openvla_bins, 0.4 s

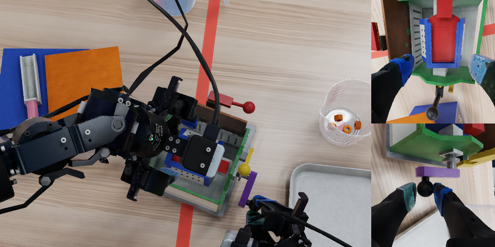R 102 122 868, -33 -52 79, 27 -85 -45, 19. L -5 36 825, 41 20 89, -35 94 -4, 64. Camera 913, 0 -33 -94

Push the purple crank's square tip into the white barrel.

126 127 128 128 128 128 43 94 115 111 134 179 125 179
